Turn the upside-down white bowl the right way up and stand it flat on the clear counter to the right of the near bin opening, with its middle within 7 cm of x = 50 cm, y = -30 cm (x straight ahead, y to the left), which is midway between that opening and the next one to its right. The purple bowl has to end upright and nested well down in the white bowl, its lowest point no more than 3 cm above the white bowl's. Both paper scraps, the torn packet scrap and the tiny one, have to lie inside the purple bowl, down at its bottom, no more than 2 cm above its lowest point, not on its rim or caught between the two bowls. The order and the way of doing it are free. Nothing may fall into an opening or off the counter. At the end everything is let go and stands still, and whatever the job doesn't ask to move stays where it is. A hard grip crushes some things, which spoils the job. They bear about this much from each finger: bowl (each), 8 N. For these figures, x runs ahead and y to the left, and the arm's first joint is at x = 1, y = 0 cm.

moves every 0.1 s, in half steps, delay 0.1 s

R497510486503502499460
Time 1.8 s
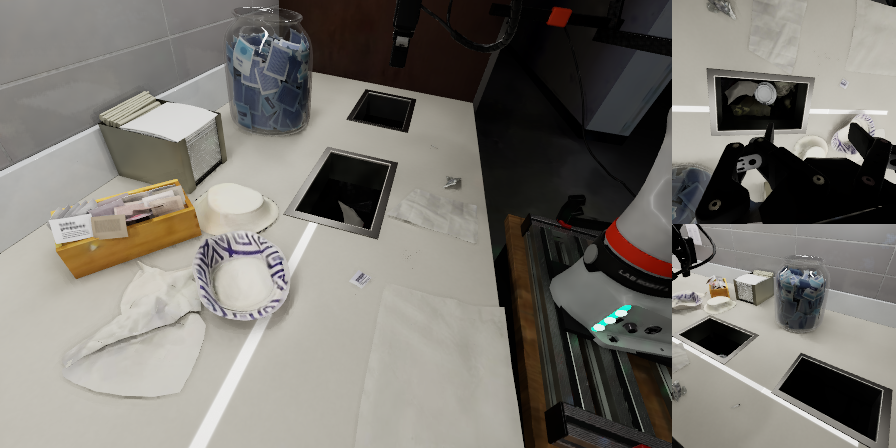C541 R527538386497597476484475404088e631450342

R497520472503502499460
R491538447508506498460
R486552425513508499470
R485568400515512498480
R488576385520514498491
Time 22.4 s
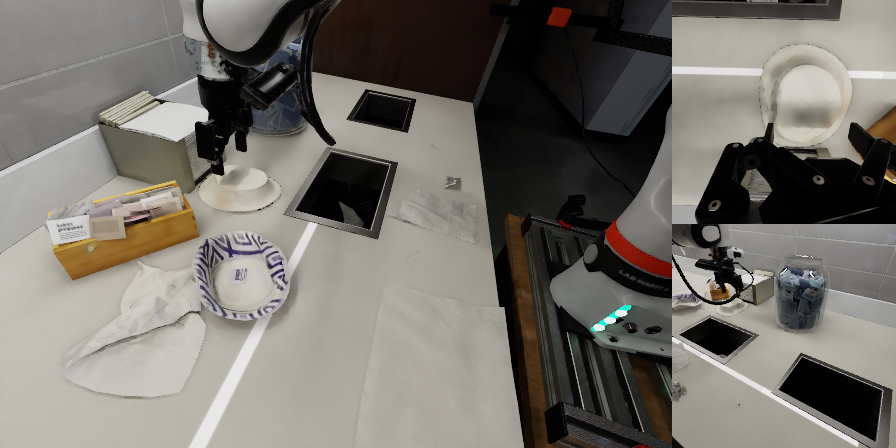C541 R457587383498600501475500403089e569480355

R536484492497500493500
R530482493
R522484495
R514490497
R507498500
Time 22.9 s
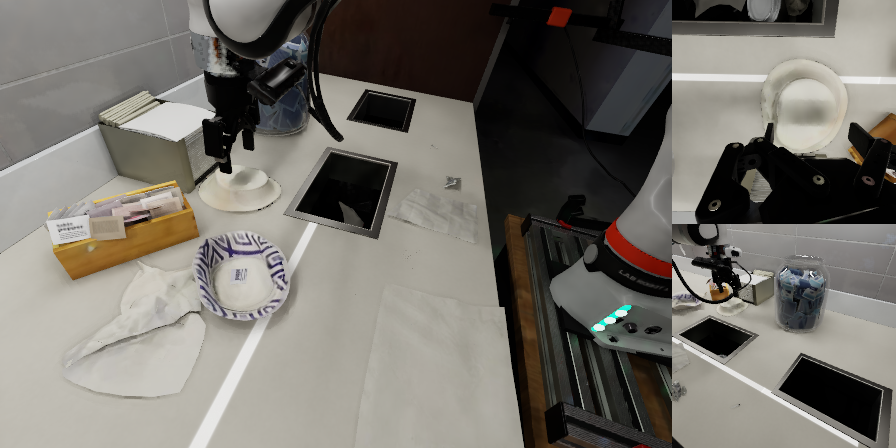C541 R462584382500600500475500403088e571477354

R502504501
R496508502
R493506503
R493504503
R492504502
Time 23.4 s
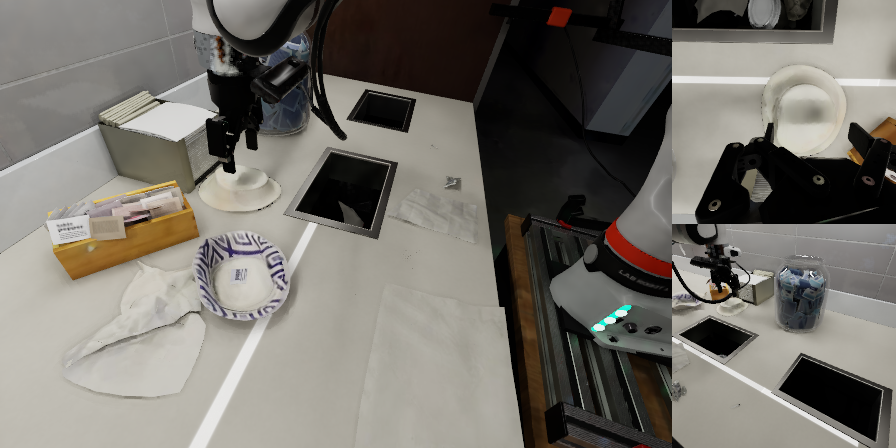C541 R463584382501600500475500403088e571476354

R492504502
R492504502
R492504502
R492502502
R491502504
R491500504
R492500502
R494500501
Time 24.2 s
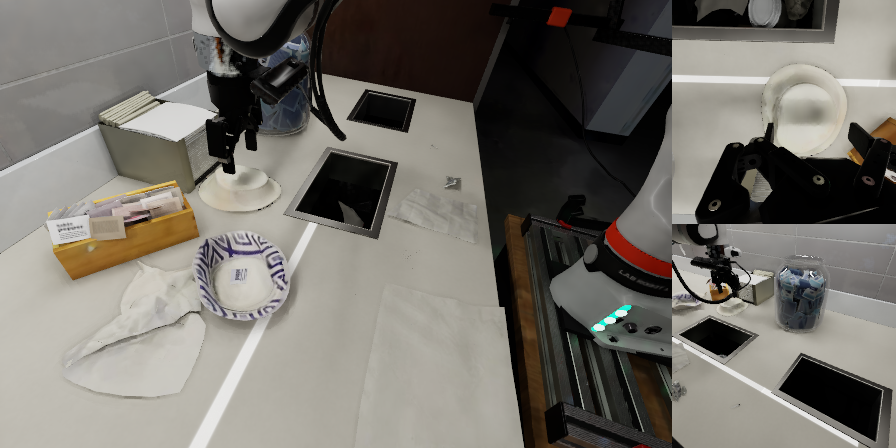C541 R463585382501600500475500403088e571477354

hold
hold
hold
hold
hold
R507500497498510503460
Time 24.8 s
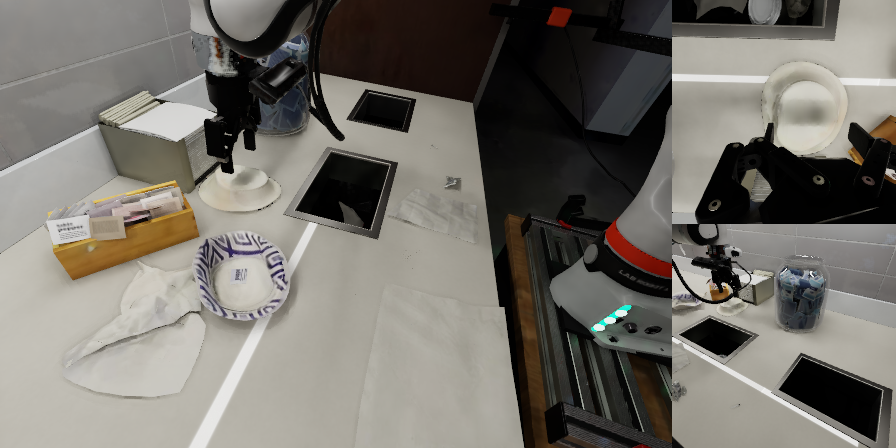C541 R462585382501600500475500403088e571477354

R514500497497518505460
R527500496495534508460
R543502492492548512467
R562500488489560514477
R576494485488570516487
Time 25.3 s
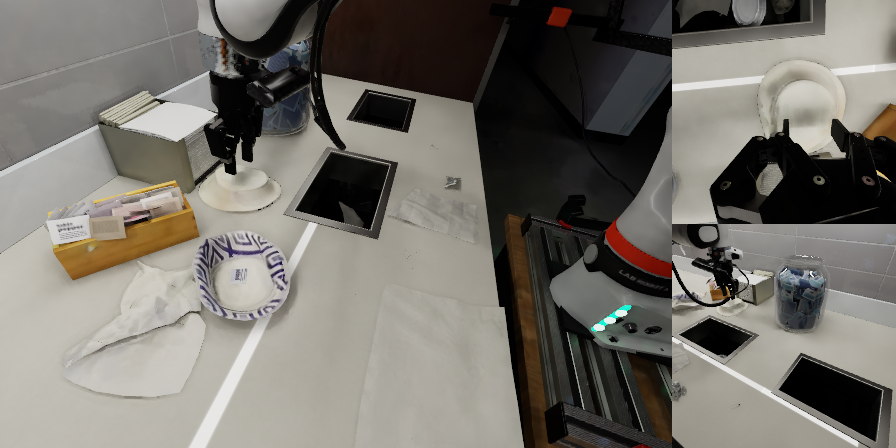C541 R462586382496600495462494408049e572476355

R587490482486576515500
R593488481486578515500
R597488479485578516500
R599490478485580516500
R599492478485578516500
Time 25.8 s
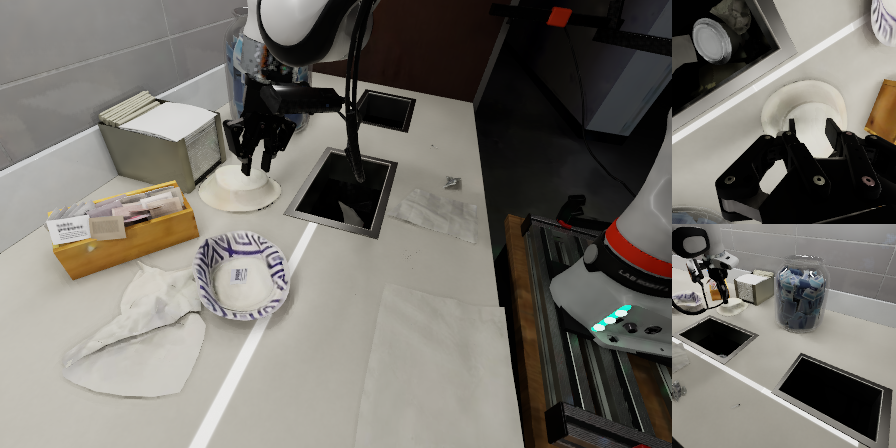C541 R470587380481598490427479435041e581468353

R598492480486578515500
R591494480487570513500
R585498478488564511500
R564520477490546508500
R546542480494530506500
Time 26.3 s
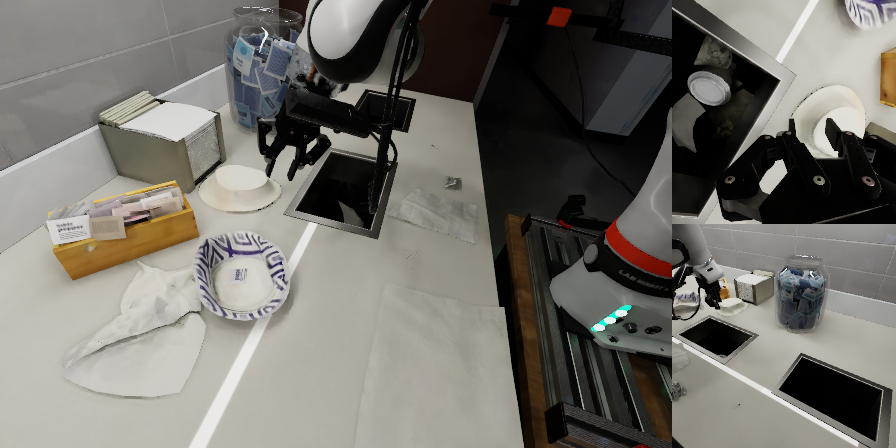C541 R481588379468594491410467473041e589461350

R531548482498518503500
R517546487500510500500
R510538492
R502530497
R496518500
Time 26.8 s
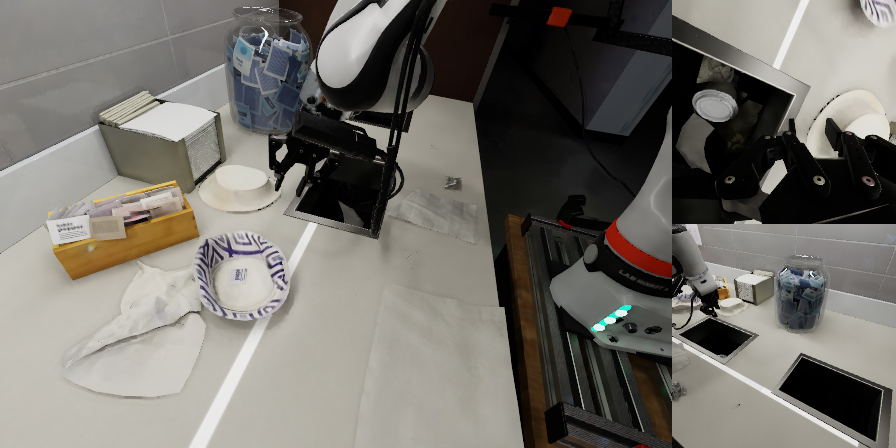C541 R484595377466594493408465482041e588462350

R488510500
R481504500
R480502502
R480504502
R483506501
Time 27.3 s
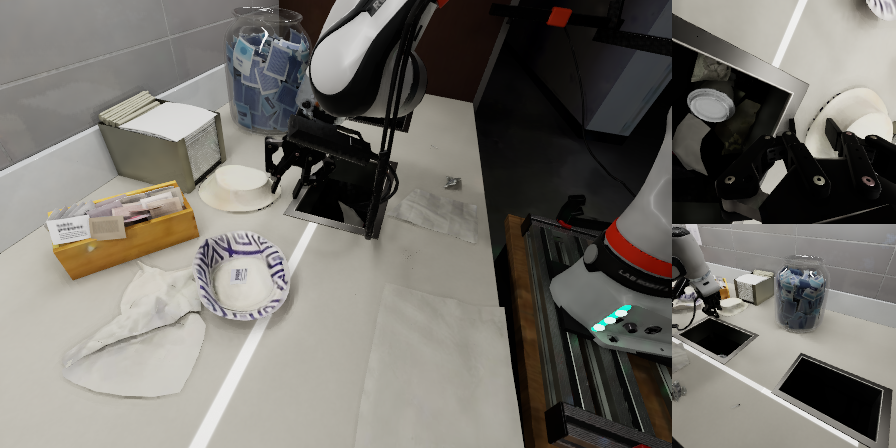C541 R482597378466594493408465482041e586464350

R489506498
R489506498
R489506498
R489506498
R489506498
R489506498
R489506498
R489506498
R489506498
R489506498
R489506498
R489506498
R489506498
R483504501
R477504502
R475494503501502503500
R471484505
R466478505498502511500
R463470505498502518500
R460464508495502530500
R459460512496502540500
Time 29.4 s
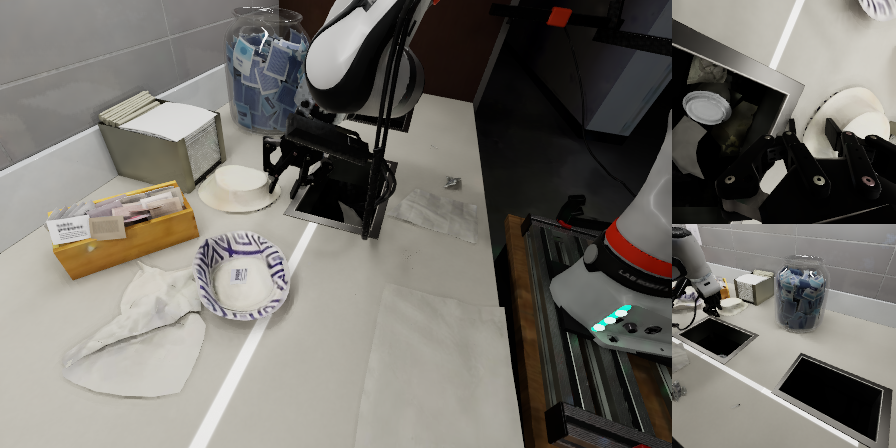C541 R481596377463593490409462484041e586464352

R457460520499502547500
R461462525503504540500
R463468529502504537500
R463476524503504533500
R467482522500504533500
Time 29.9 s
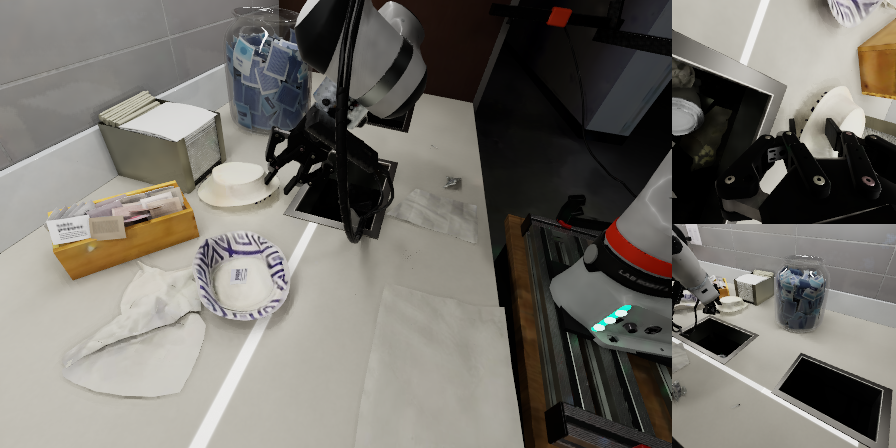C541 R479592377445582487419443486041e589464358

R467486522501504529500
R465486521498504537500
R464482520494502546500
R463476524493502555500
R468470532496504559500
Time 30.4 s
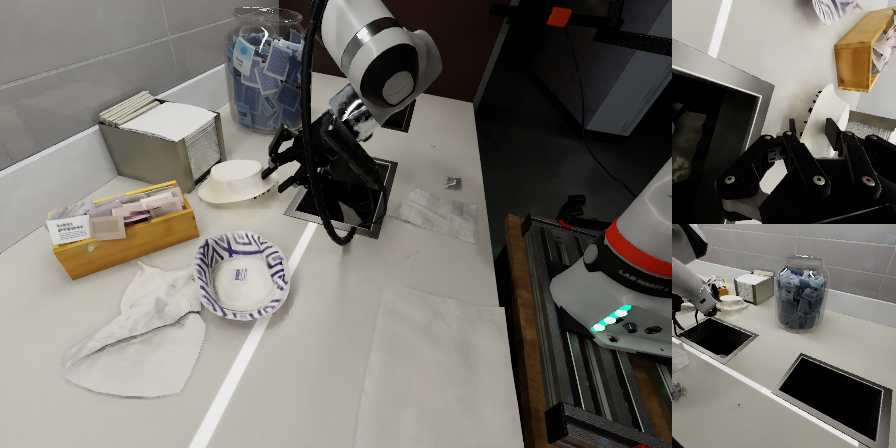C541 R476590377427566486434425490041e590465364

R467460536495506561500
R464434541495506556500
R461412542496506552500
R459412545498506541500
R465424540498504529500
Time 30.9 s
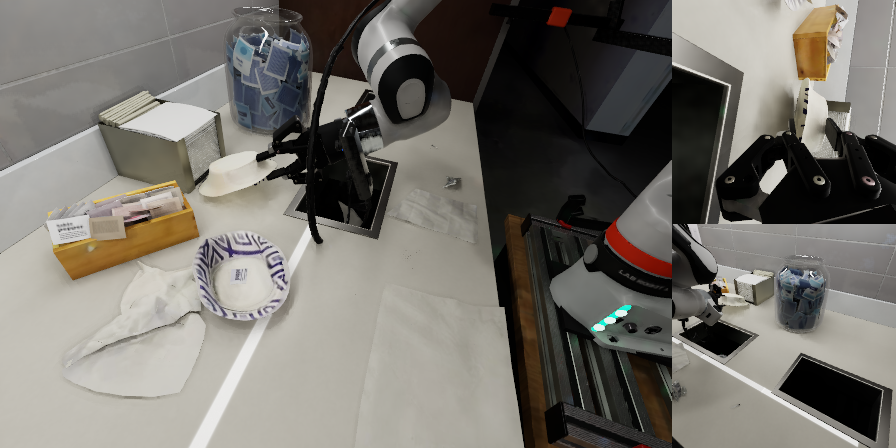C541 R472584381409539484461408495041e593465368

R474440526498502522500
R475450517498500518500
R475458510496500517500
R474466507496500514500
R476474501497500512500
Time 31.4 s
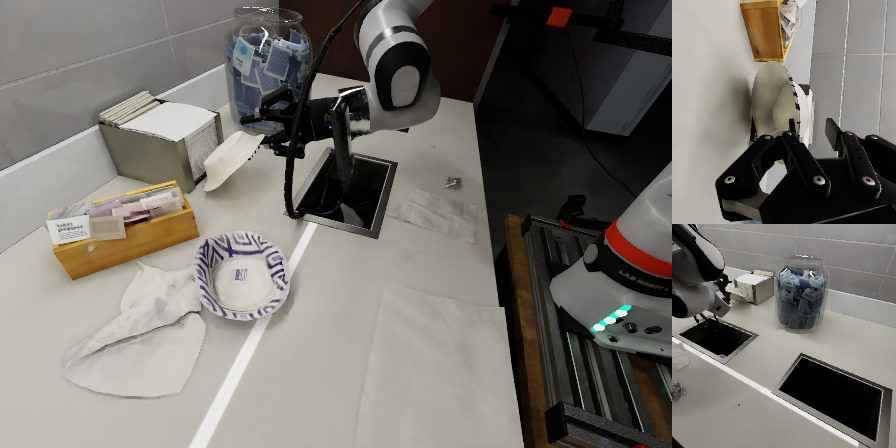C541 R463569388403520486480402497041e594465369

R478478498496500510500
R481484493497500508500
R484488488497500505500
R489494484
R494498480
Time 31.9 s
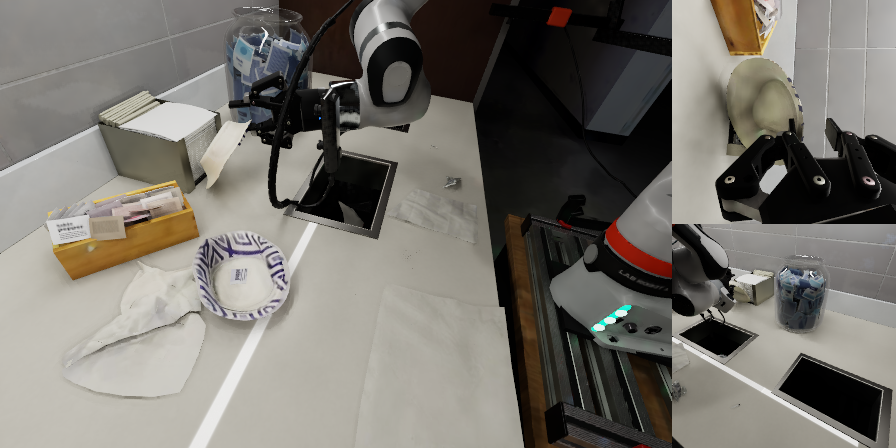C541 R458564390402513486487401498041e593466371

R498502480
R503504481
R505506482
R506508483
R506508483
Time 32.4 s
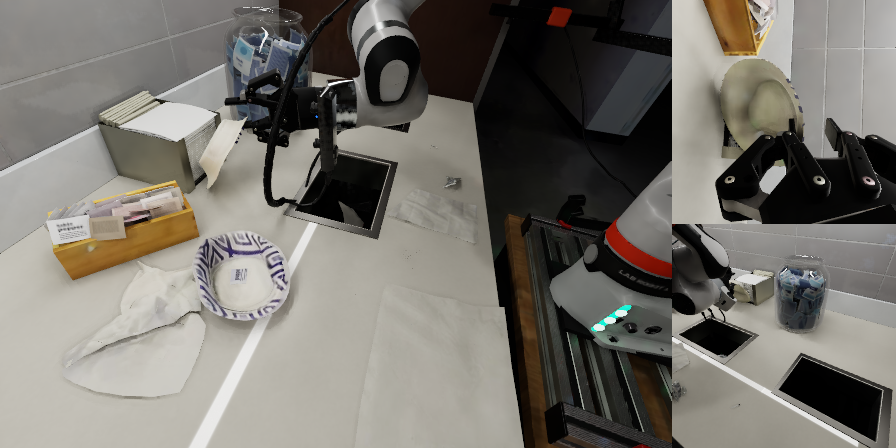C541 R456563389402512486488401499041e592467371

R506508483
R508506488
R510506492
R509504496
R507502500
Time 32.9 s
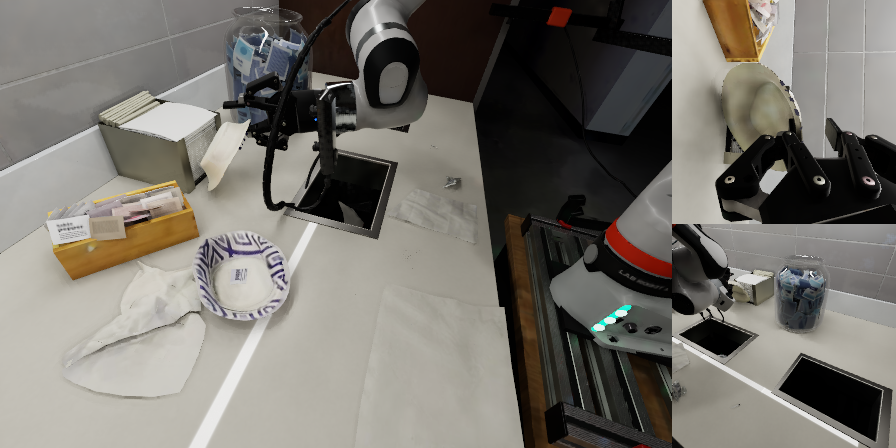C541 R456564387402512486488401499041e592467370

R506498502
R505496503
R505496503
R503496502
R503496502
R503496502
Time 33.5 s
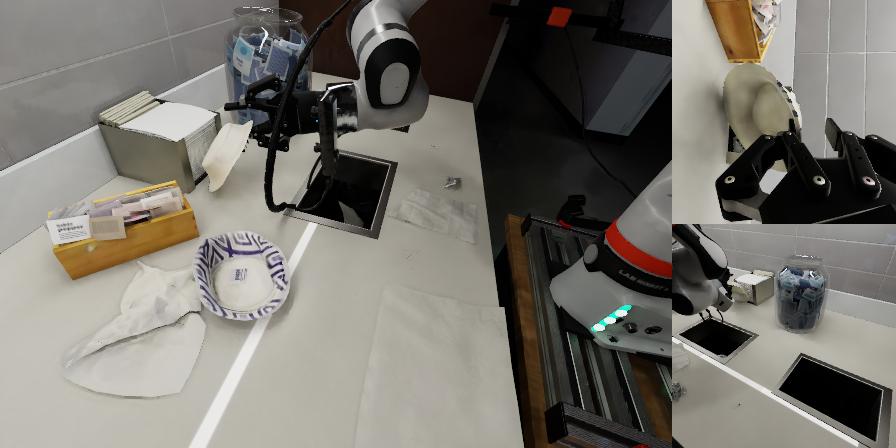C541 R457564387402513486487401499041e592466370

hold
hold
hold
hold
hold
R498510499500500500474
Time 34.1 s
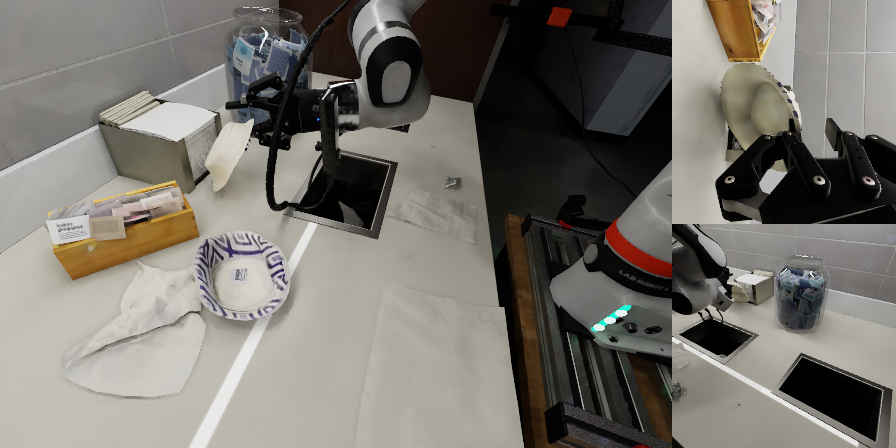C541 R457564387402513486487401498041e592466369

R498518499500498500474
R498522499500498500477
R496524500499498502487
R494520498
R492516497
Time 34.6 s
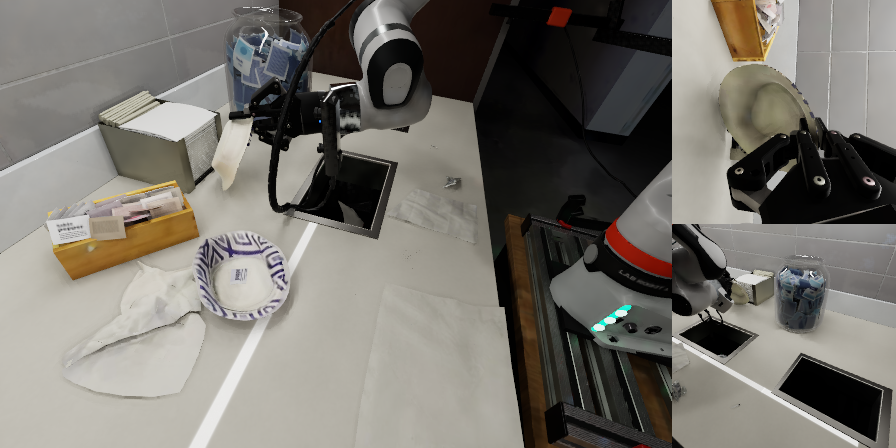C541 R458565388402514486486401499015e592466370

R490510496
R490504496
R490500496
R490496496
R498484499
R506474499
R513460501
R521450501
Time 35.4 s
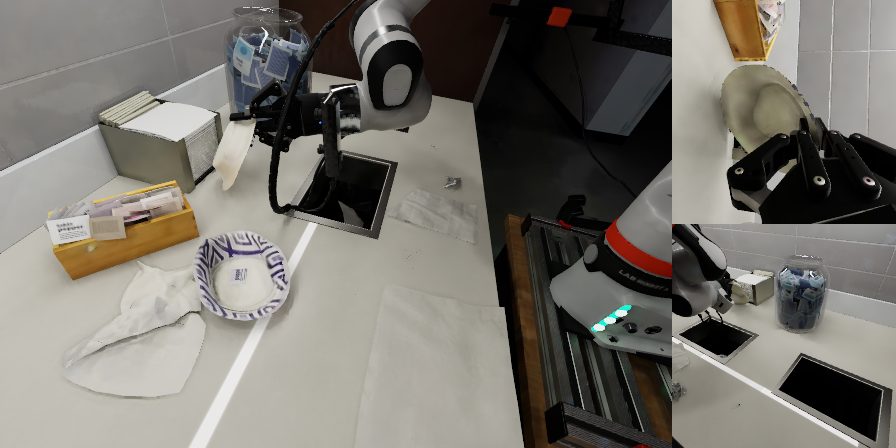C541 R458565388402514486486401499015e593466370

R526452500
R528458497
R522470495
R518480495
R512488493
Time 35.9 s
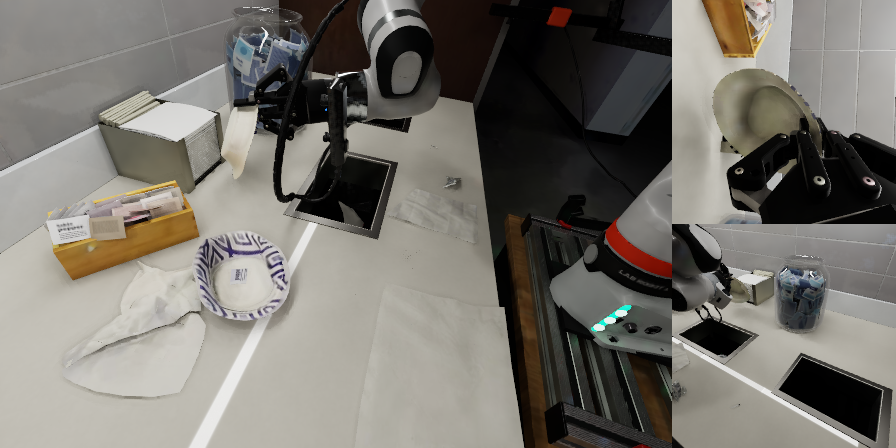C541 R461559389402514487487401497015e596463366

R509492494
R508492495
R508492495
R507492497
R504494498
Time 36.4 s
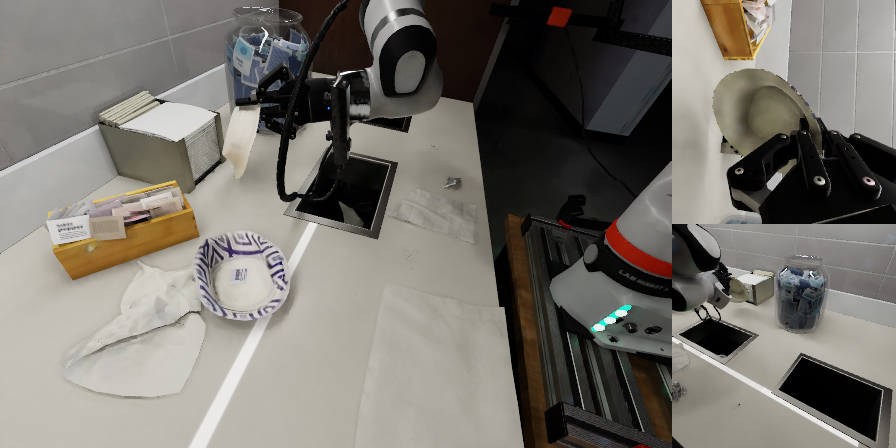C541 R461559388402513486487401498015e596462365

R502496497
R499498497
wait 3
R508498510501502498500
R518498521
R536496540502504497500
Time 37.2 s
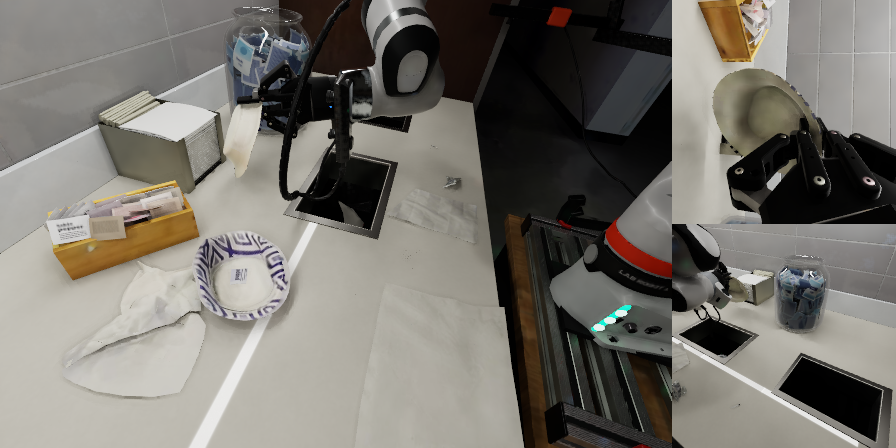C541 R462558388402513485487401499015e597462365

R552494557502506494500
R571490578502510494500
R585488590503510492500
R596486599503512492500
R603486603500512493500
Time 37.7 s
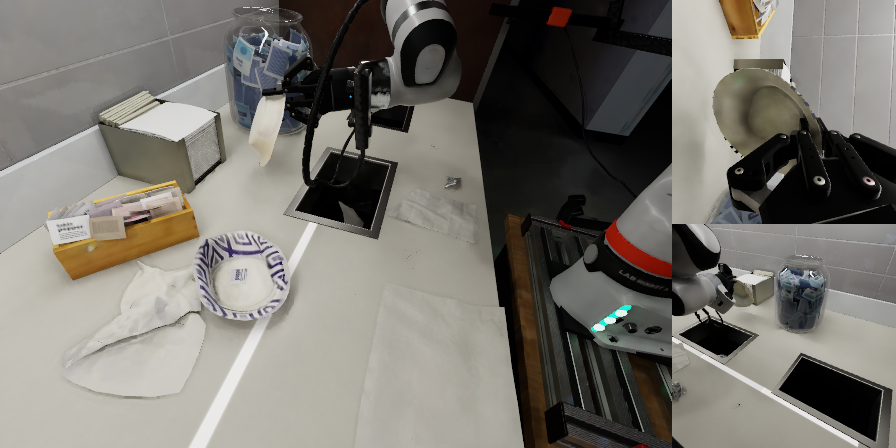C541 R473557401402517490483401499015e602459364

R605486603500510493500
R606488601500508496500
R606492601500508496500
R606494601499506497500
R604498602501506498500
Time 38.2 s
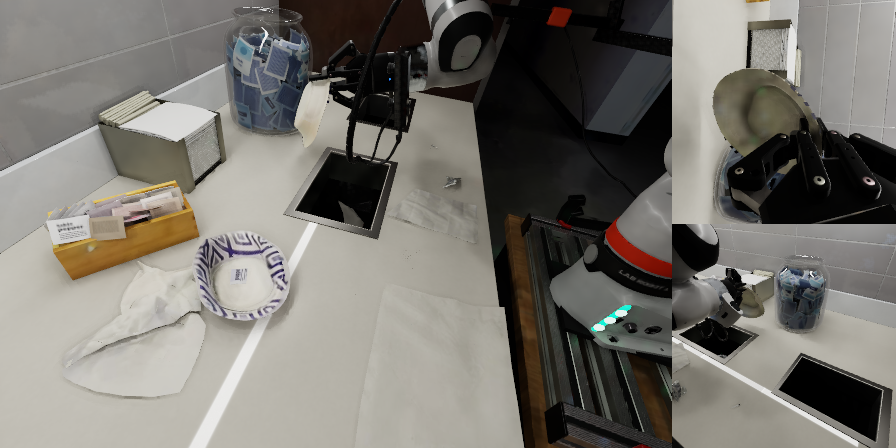C541 R493556422402521496479402499015e609456362

R604500602
R606504598
R608506595500504500500
R609510586
R607514578499502497500
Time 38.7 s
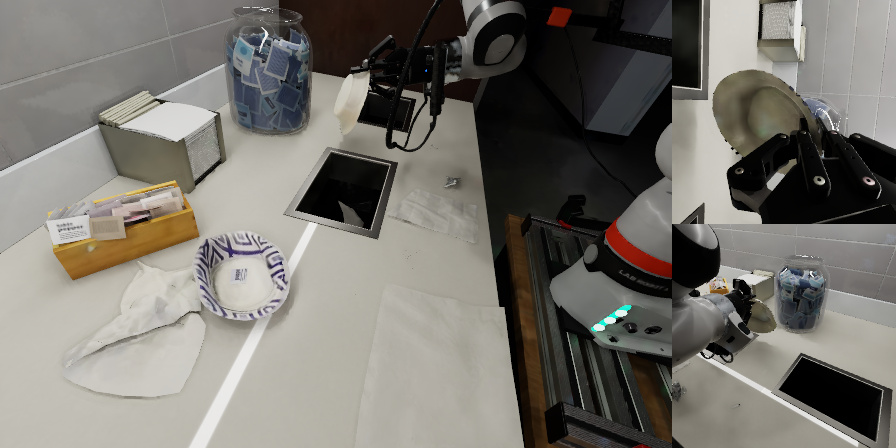C541 R515555440402522499478402500015e615456365

R607520566
R607522559
R604524552499500497500
R600524547500500496500
R586522540
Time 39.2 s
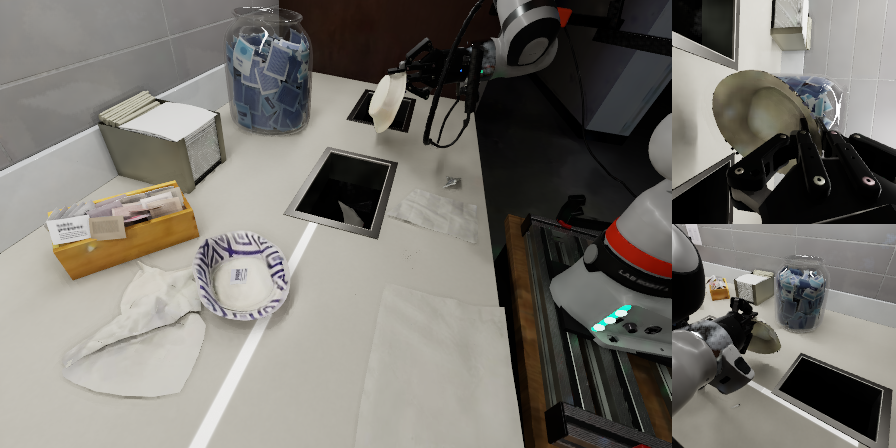C541 R537557450403524499476403501015e620456368

R573520537
R553518532502500497500
R541520529502498494500
R524518525502498494500
R511516524503498492500
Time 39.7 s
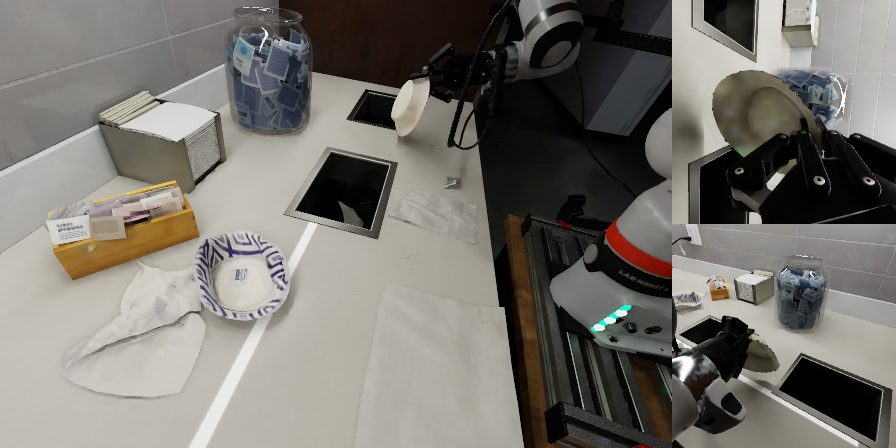C541 R551560453404527500473404501015e623456369

R503514525503500492500
R500514526504500490500
R499516528503500488500
R499518528504502486500
R496516528504502486500
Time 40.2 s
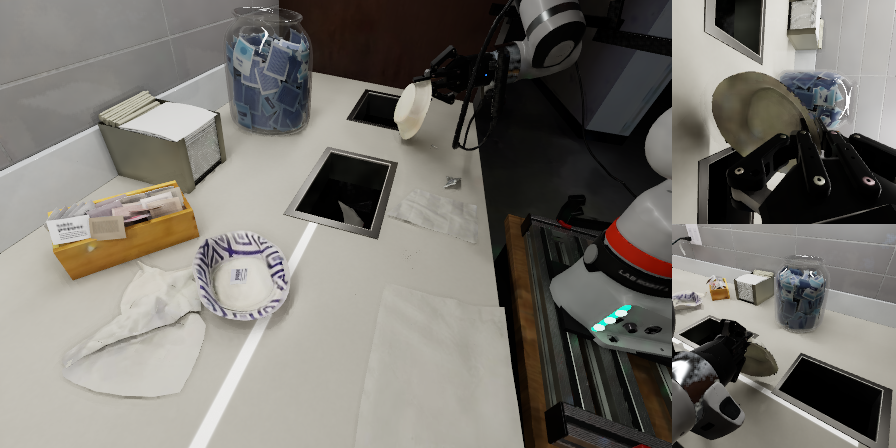C541 R553561453405530498470405501015e623456369

R494516527504502486500
R491514525505500484500
R489512524505500484500
R479510525504502479500
R469510526506502473500
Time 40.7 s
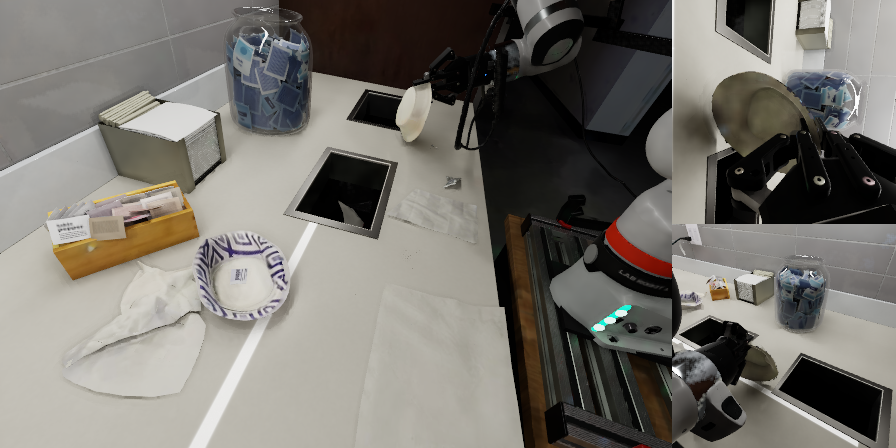C541 R553563453407535498465407501015e623456368

R454510523506502464500
R442510520505500458500
R438514520506500454500
R438516520507502452500
R440520523507502452500
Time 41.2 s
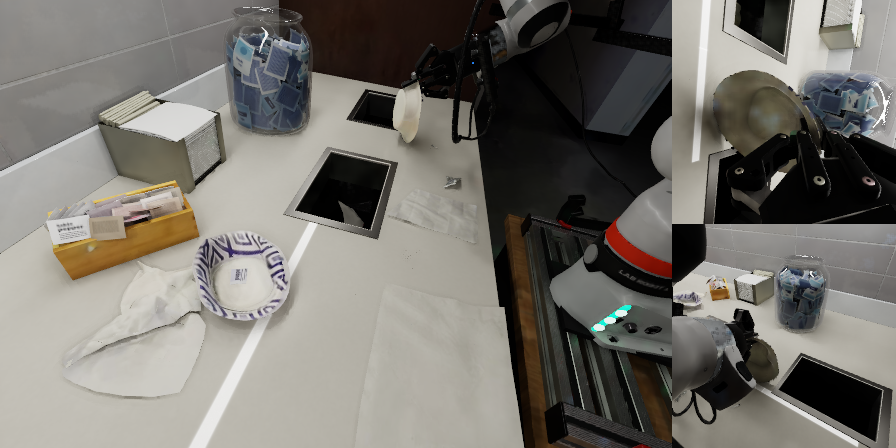C541 R546565453417555497445417501015e620455364

R442522525506502454500
R443526526506502454500
R443528526506502457500
R441532529506502457500
R440538531506502457500
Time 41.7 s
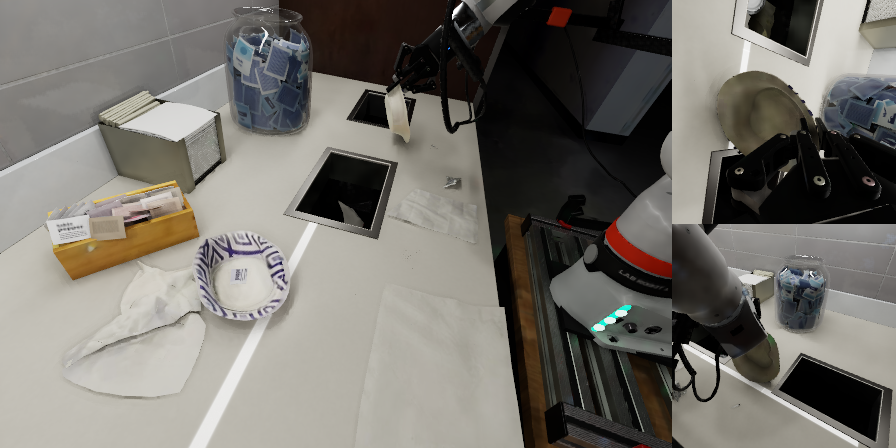C541 R538568452437578497422437500015e616455362

R441542529507498459500
R442546525506492461500
R444546521508488462500
R447544521508484462500
R448540519506482464500
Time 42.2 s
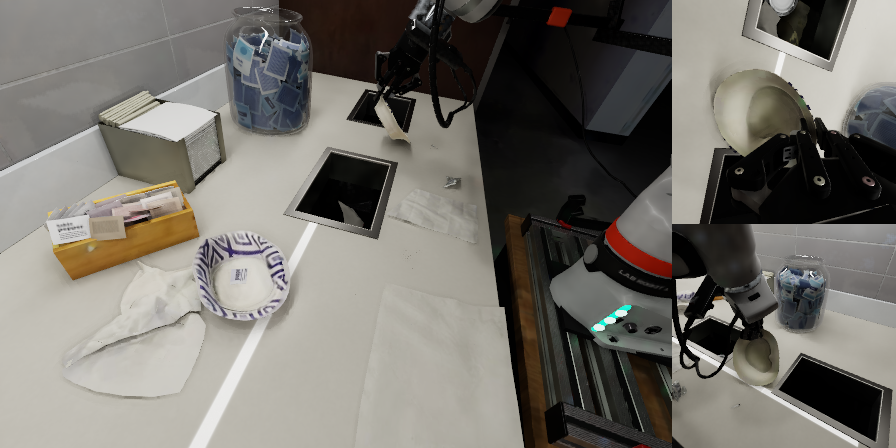C541 R532574451462592496408462495015e610457364

R448536514506480464500
R453534510506480464500
R454532509506480464500
R456534505508480462500
R455534504508478462500
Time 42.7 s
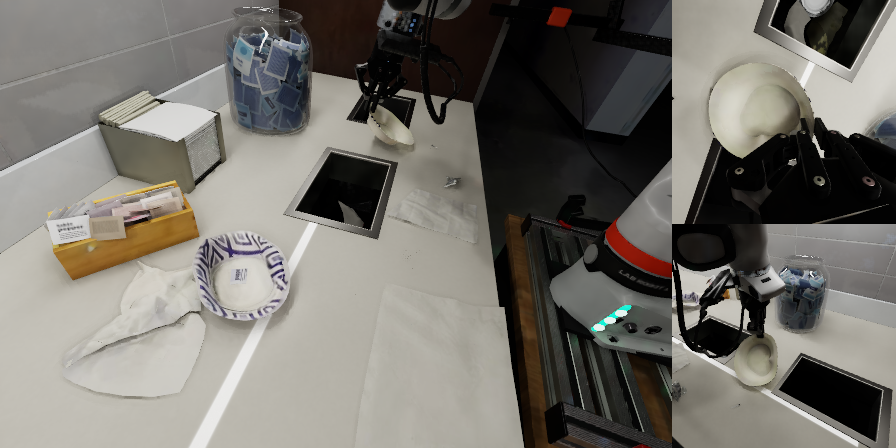C541 R527579449486599498402486483015e603460368

R456536503508478462500
R457538501508478462500
R460540500510478462500
R461542501512478463500
R462542500513478461500
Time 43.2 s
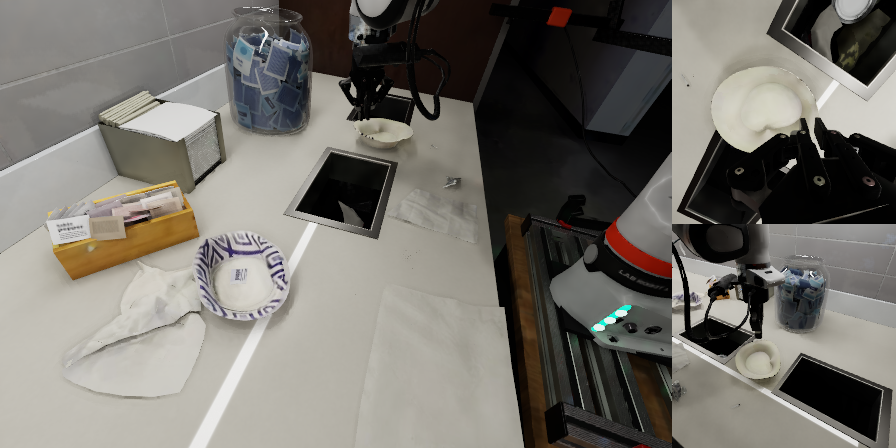C541 R525584446511599503405511471015e595465369

R463542495513478461500
R464540496513480465500
R464538496513480468500
R467534500511484471500
R469532504512486474500
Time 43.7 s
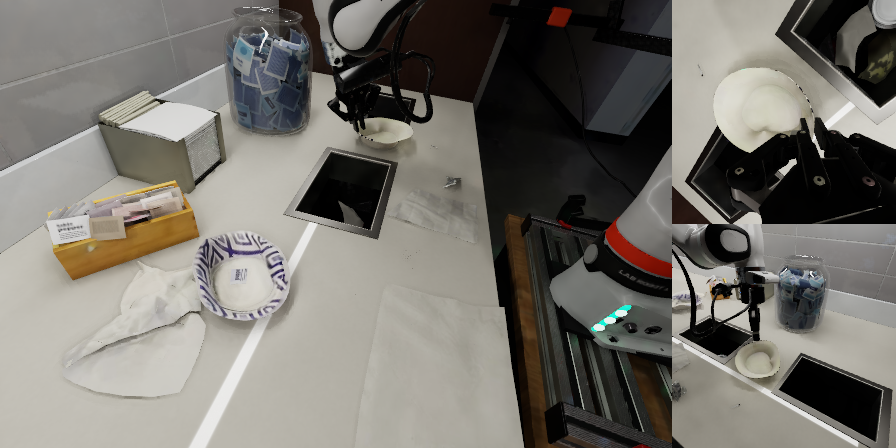C541 R523589442532594514414534463015e586470369

R470528507508490479500
R471524508505492484500
R471520508504494490500
R473516509502494494500
R474514507500494496500
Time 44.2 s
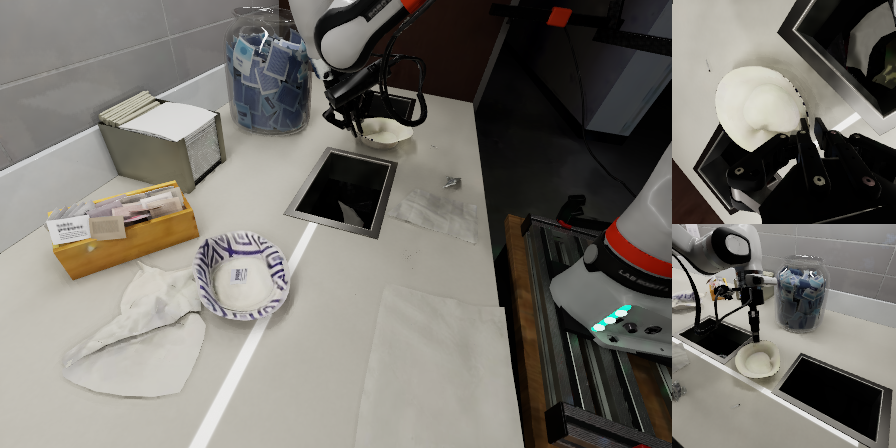C541 R522592442540590519419545462015e580474368

R475512506500494496500
R476512504499494497500
R477512502499494497500
R483510501
R491506504
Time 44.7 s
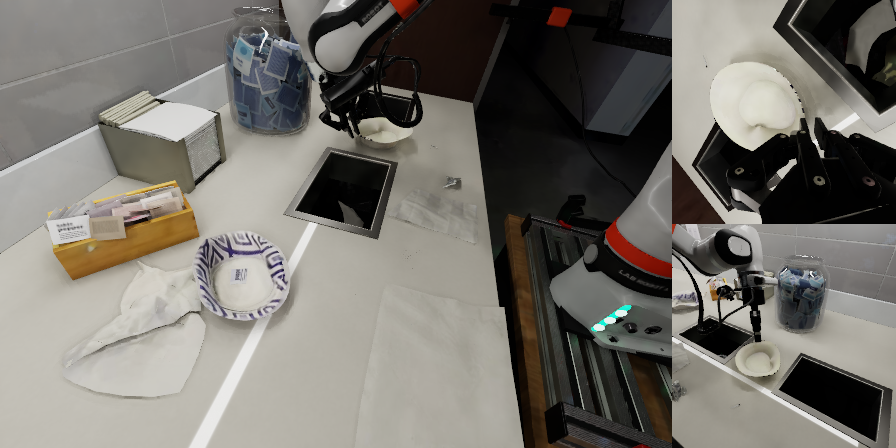C541 R520593443541589521420546462015e578476368

R498500503
R501498503
R504496500
R502498497
R503498495
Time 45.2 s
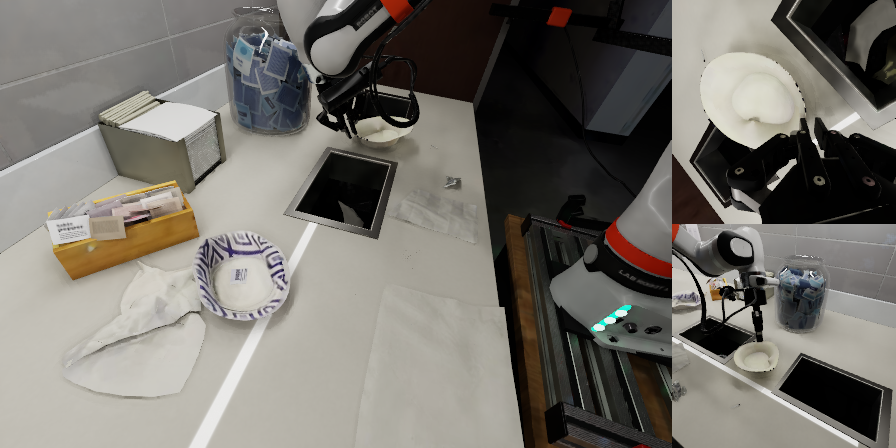C541 R519593444542588521421547460015e577477369

R502498494
R502498494
R502498494
R502498494
R502498494
R503498495
R503498495
R503498495
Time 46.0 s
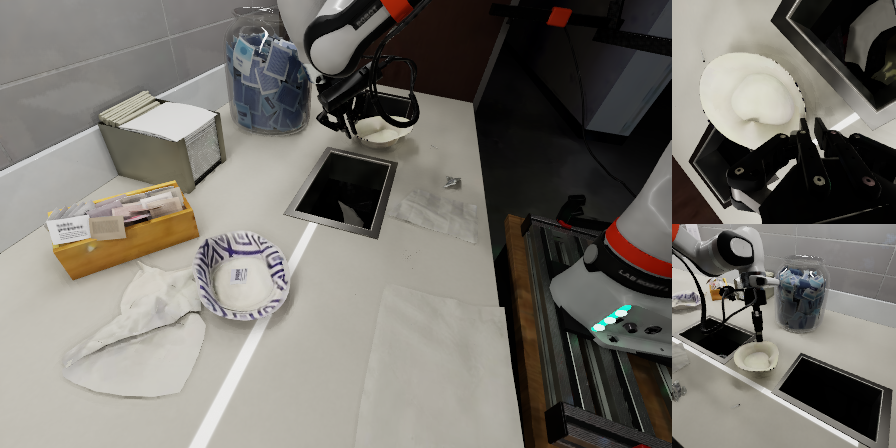C541 R519593443542589521421546460015e577477369

R502500497
R504500498
R504502498
R504502498
hold
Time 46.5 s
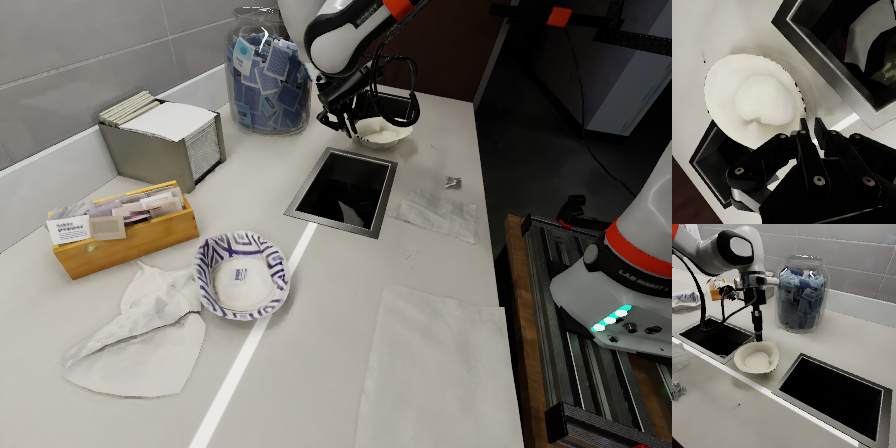C541 R519593443542589520421546460015e577477369

R501502498500500500510
R500502500500500500510
R497500501500500500508
hold
hold
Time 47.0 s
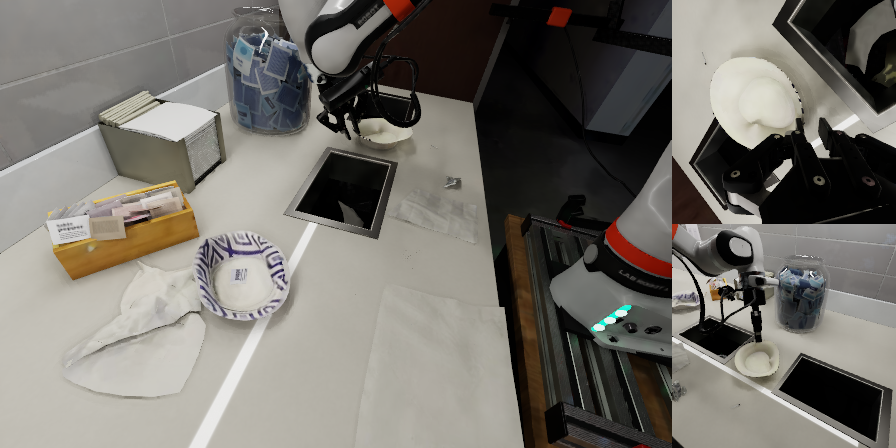C541 R519593443542589520421546460025e577476368

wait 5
R496496502
R494494501
R488478497
R483464494
R473442487
R464424482
R452426460491484499500
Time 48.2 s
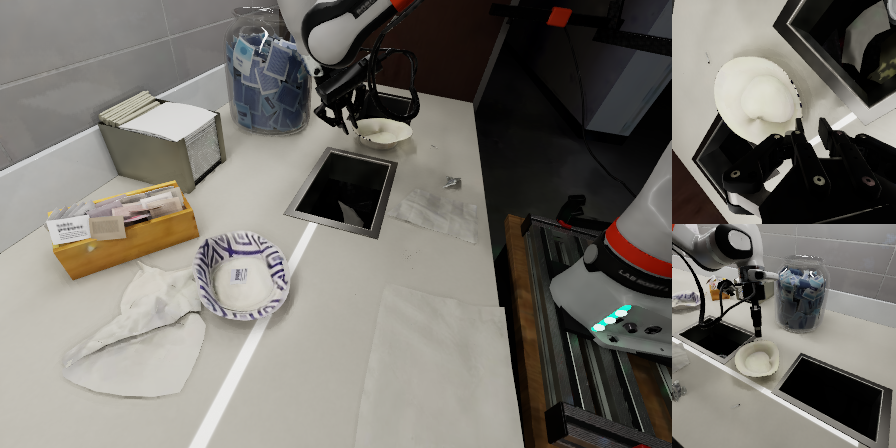C541 R517588442541589520421546460025e578475368

R444432438485468498500
R443456419476452497500
R447476409473444494500
R451490405468438494500
R458498407468436494500
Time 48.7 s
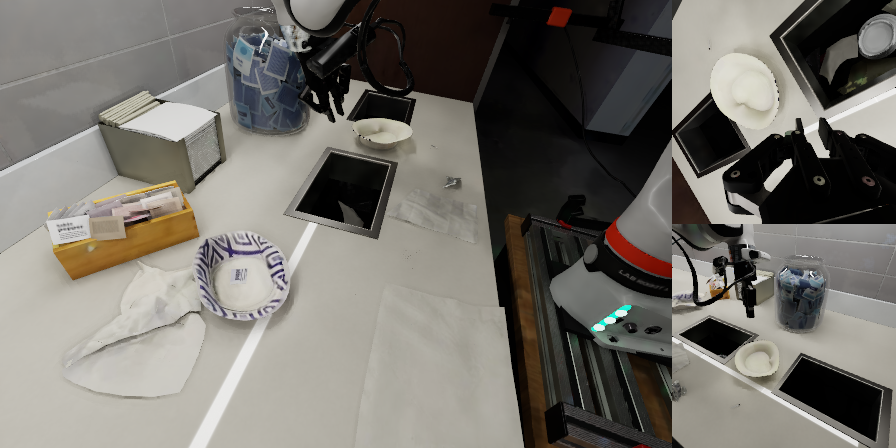C541 R506577429536591519433539437025e580472364

R460500406467436493500
R465498406467434493500
R464498404468434494500
R463496405468434494500
R463496405468434494500
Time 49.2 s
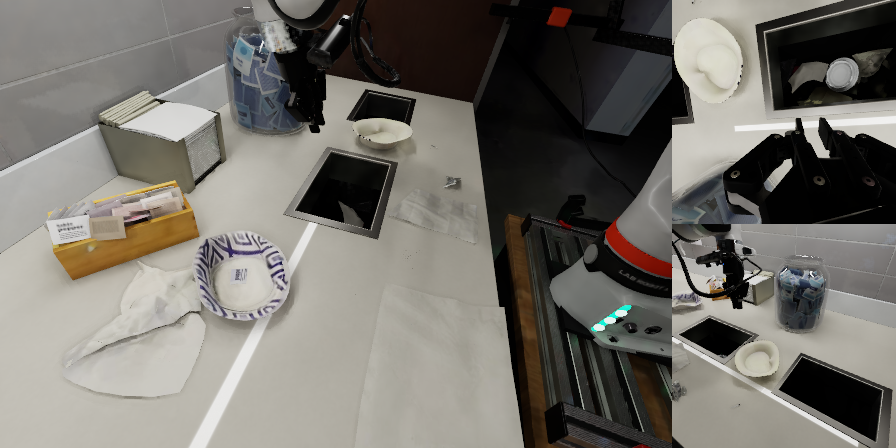C541 R496577412532594513468524408025e580471361

R462496407468434494500
R459496408468434494500
R455494410468436494500
R451496409467436496500
R447498412465436495500
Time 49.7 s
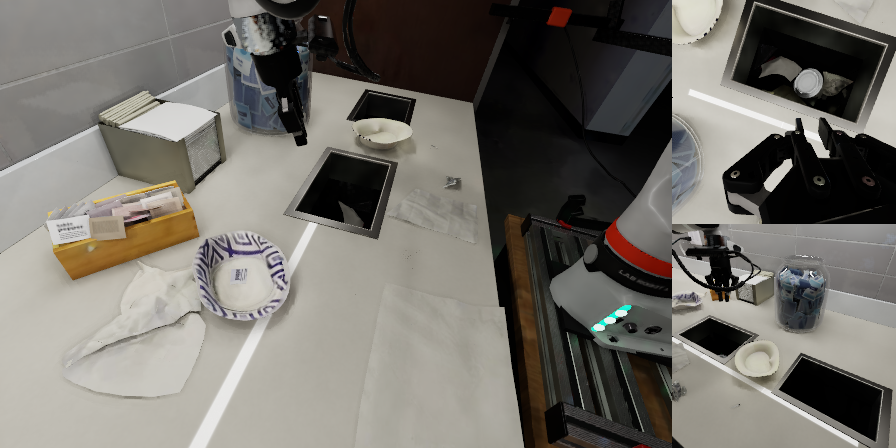C541 R489575393530595506511503401025e579471359

R443504411465434495500
R439508414467434493500
R437512413467434493500
R435512411467436493500
R434514410465436495500
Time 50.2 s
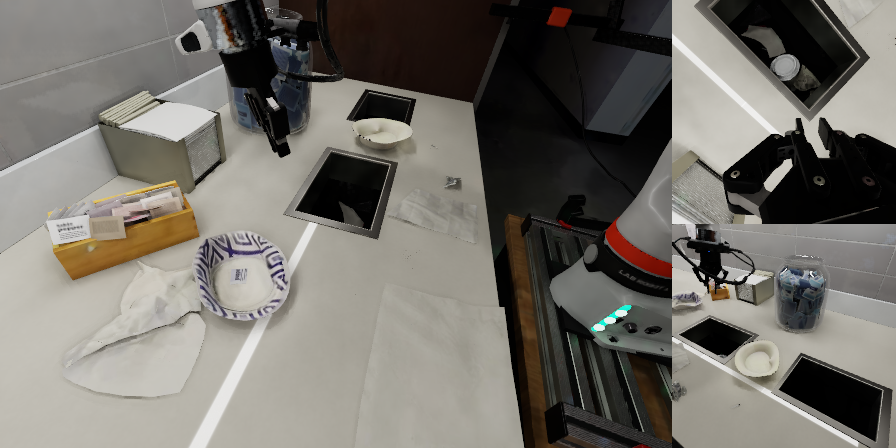C541 R483572377531595500548484413025e576473358

R433512412465436495500
R433512412465436495500
R433512412465436495500
R427518402467438496500
R421524393467440496500
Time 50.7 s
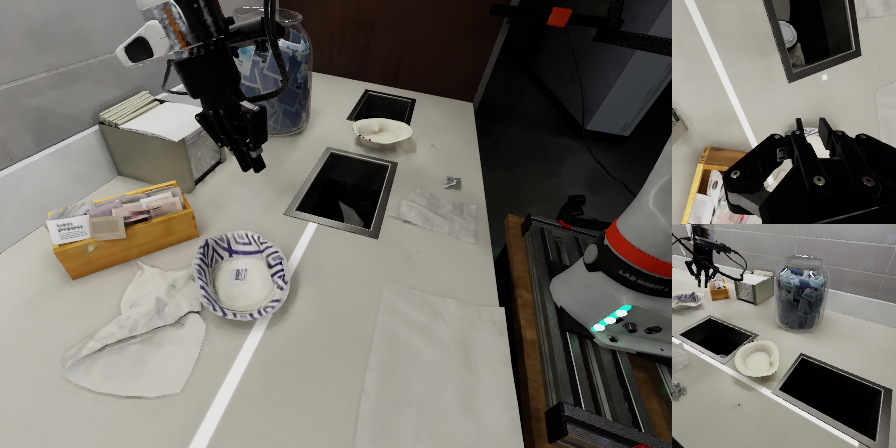C541 R473571357535593493580466450025e566484356

R419536389476456497500
R420546392483470496500
R428552409492484497500
R434554425498492499500
R436544455503500507500
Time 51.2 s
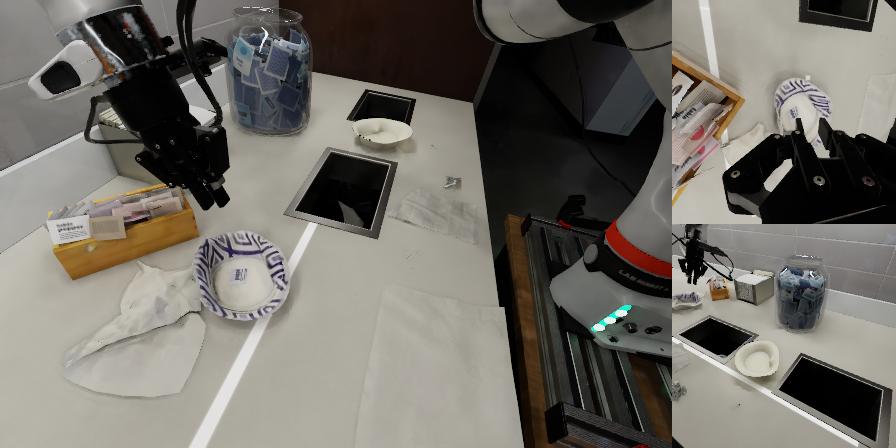C541 R465574335543590488587456478025e554502348

R440522479505504515500
R461508499507504512500
R478508505507502507500
R488516504508500503500
R492522502509500501500
